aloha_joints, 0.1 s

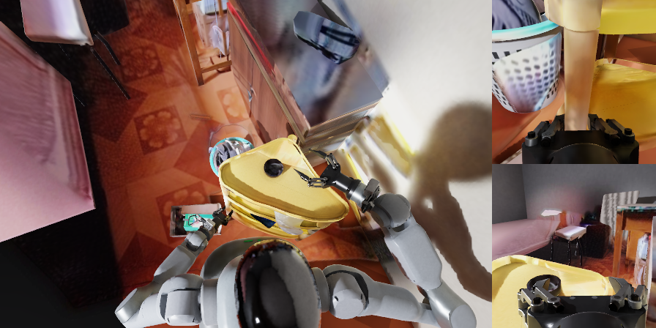R joints -104 20 95 136 86 -35 -22, 398 -164 737, 66 73 -21, 74 -67 1, 89. L joints 73 -49 4 -94 -23 6 5, 375 112 139, 62 -52 -59, -64 -77 0, 31. Camera 78 45 1559, 36 -2 -93, -5 -100 0
[1.282, -0.854, 0.076, -1.645, -0.400, 0.102, 0.085, 0.32, -1.808, 0.354, 1.666, 2.368, 1.509, -0.614, -0.378, 0.92]

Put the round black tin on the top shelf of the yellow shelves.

[1.282, -0.854, 0.076, -1.645, -0.400, 0.102, 0.085, 0.00, -1.876, 0.461, 1.755, 2.263, 1.416, -0.602, -0.537, 0.93]
